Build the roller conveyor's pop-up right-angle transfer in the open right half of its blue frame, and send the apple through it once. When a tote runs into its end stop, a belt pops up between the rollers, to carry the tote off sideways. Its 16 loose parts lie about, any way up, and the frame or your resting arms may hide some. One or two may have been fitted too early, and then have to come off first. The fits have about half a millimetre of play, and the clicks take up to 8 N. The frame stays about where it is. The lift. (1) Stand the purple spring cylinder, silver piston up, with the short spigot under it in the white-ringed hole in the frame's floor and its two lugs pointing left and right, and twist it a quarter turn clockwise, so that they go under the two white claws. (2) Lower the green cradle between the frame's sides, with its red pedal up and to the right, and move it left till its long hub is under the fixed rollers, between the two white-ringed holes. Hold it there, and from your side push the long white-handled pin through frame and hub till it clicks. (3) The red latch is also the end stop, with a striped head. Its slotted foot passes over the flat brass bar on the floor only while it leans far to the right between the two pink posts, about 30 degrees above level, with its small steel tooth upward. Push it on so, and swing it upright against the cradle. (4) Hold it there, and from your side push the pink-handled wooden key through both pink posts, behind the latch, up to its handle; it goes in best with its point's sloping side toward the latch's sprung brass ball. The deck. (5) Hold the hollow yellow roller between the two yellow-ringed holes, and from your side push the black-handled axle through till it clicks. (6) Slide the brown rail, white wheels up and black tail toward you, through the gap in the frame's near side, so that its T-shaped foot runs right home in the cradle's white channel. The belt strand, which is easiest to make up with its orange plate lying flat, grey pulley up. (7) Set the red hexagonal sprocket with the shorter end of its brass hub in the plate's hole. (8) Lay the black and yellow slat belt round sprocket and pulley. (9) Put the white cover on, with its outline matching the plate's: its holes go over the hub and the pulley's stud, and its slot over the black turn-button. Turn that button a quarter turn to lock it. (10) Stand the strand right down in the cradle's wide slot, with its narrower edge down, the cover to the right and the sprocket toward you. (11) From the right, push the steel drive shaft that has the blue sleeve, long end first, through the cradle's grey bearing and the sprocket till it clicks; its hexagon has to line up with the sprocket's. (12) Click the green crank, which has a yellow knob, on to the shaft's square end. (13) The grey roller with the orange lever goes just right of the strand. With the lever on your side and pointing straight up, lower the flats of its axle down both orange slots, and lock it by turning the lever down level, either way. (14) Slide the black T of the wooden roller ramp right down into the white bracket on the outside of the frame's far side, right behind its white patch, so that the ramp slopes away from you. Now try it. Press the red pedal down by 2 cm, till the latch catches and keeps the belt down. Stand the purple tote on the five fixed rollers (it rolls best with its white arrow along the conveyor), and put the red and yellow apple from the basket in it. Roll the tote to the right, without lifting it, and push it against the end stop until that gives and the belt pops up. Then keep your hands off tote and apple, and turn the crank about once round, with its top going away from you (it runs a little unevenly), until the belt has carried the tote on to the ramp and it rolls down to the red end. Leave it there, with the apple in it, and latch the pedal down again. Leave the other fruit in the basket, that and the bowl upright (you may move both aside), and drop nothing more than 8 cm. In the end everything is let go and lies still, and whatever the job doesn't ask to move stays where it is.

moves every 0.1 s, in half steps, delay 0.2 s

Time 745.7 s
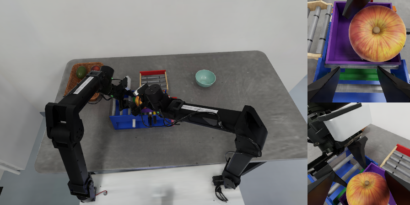C556 R480665370440550563571495570086 L477682374567574506509499400060

R474504475495486505500 L526490492501504492500
R474504475495486503500 L525490494502504490500
R474504475495486503500 L525490494500506490500
R474504475495486505500 L526490492499506492500
R472504475495484505500 L526490492499506492500
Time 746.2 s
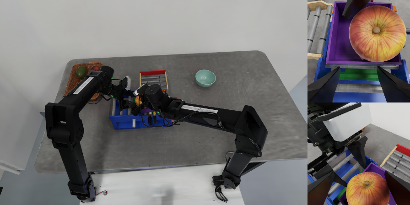C556 R480665370441550563571495570086 L477682374567574506509500400060

R472504475495484505500 L526490492500506490500
R472504473495484505500 L526490492500506490500
R472504473495484505500 L526490492500506490500
R472504475495484505500 L526490492500506490500
R472504475495484505500 L526490492500506490500
R472504475495484505500 L526490492500506490500
R472504475495484505500 L526490492500506490500
R472502475495484505500 L526490492500506490500
R472504473495484505500 L526490492500506490500
R472504475495484505500 L526490492500506490500
R472504475495484505500 L526490492500506490500
R472504473495484505500 L526490492500506490500
R472504475495484505500 L526490492500506490500
R472504475495484505500 L526490492500506490500
R472504473495484505500 L526490492500506490500
R472504473495484505500 L526490492500506490500
R472504475495484505500 L526490492500506490500
R472504475495484505500 L526490492500506490500
R481480470495484505500 L526490492500506490500
R488458467495484505500 L526490492500506490500
R496440465497486506500 L523490494499504492500
R497426469501488508500 L512494500
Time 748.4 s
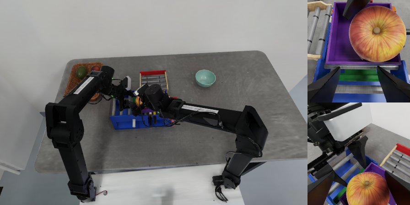C556 R480665369441551562571495571086 L478682373568574505508499400060

R509420471502490511500 L503500505
R528426481504496509500 L499502506
R550440493506504503500 L493504505
R553446497506508501500 L491504504
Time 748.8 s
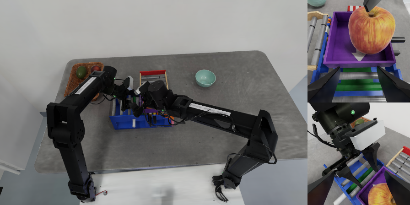C556 R481656361434552555564500577086 L481680372571571503506499400061

R548454507507504495500 L493504503
R542460516508500489500 L493504503
R530464536510490477500 L496504501
R522466549512482470500
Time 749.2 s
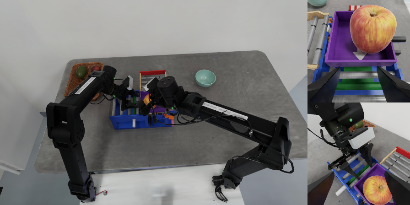C556 R489648359434553554563500577086 L481680372570571504506499400061

R523478555510476465500
R527488552508474465500
R534486549508472469500
R536484547508470469500
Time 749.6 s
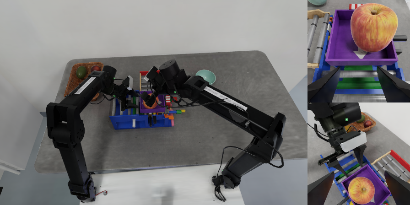C556 R492644367437563546551488585086 L481681373570572504507499400061

R543490542505466472500
R550498539503464474500
R557508533498462477500
R560514529497460481500
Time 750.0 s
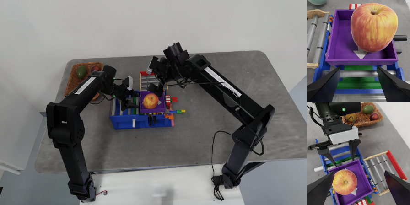C556 R498643375440573533530482594086 L480681373570572504507499400061

R565526522494458487500
R568534518492456490500
R565544514488462498500
R561552509487466504500
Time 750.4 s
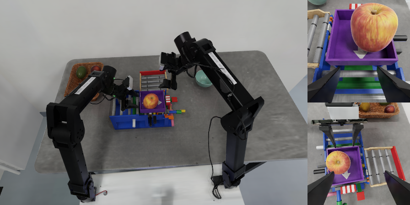C556 R509646380441580513505487599086 L480681373570572504507499400061

R548542507491472504500
R544544506492478509500
R546550504492480513500
R550556505489482516500
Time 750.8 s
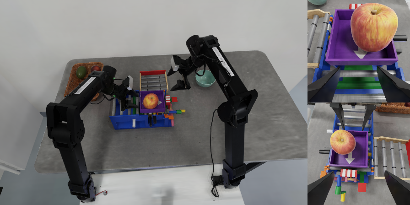C556 R519656381438578493486498599086 L480681373570572504507499400061

R550562503489486518500
R547560496488488520500
R545558496490490523500
R548558492489494525500
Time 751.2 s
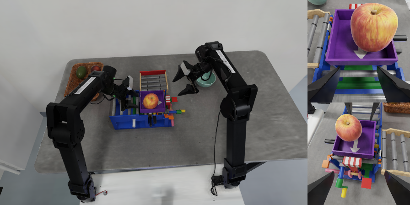C556 R527666381430569480478506597086 L480681373570572504507499400061

R549558488491498527500
R545550490494498523500
R543550487495502526500
R544552480495506530500
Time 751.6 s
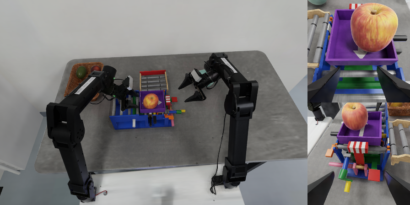C556 R535678380420554474475511596086 L480681373570572504507499400061

R540542483496508524500
R535536484498510522500
R532530481500512520500
R532530481501512518500
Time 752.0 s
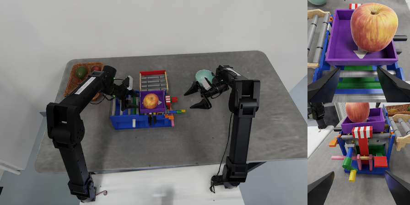C556 R542686376411538476479512597086 L480681373570572504507499400061

R524520488502508511500
R520516489503506509500
R519516487503506509500
R521516487501508508500
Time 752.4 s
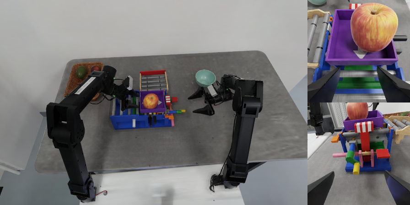C556 R546691374405528483486511598086 L480681373570572504507499400061

R518512489501506506500
R514512490501506504500
R514512488501504504500
R514512488501504504500
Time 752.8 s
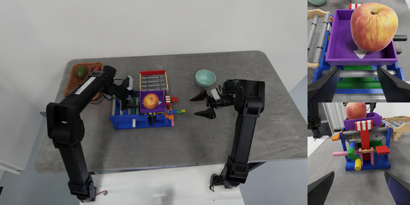C556 R549693372403522489491511599086 L480681373570572504507499400061

R514508490499504504500
R510504492
R505502493
R503502492
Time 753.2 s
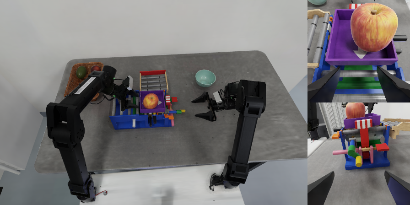C556 R550695371402519493495510599086 L480681373570572504507499400061

R505502493
R505502493
R503502494
R501502494
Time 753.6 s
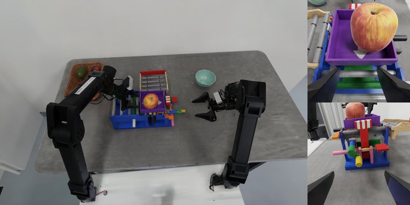C556 R551694371402518493495510599086 L480681373570572504507499400061

R501502496
hold
hold
hold
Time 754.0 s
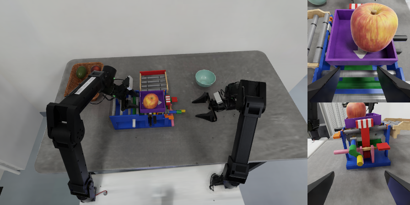C556 R551695370402519492494510599086 L480681373570572504507499400061

hold
L506498499
L513498498500502498500
L512498500
L514496501
L516494501
L514494501
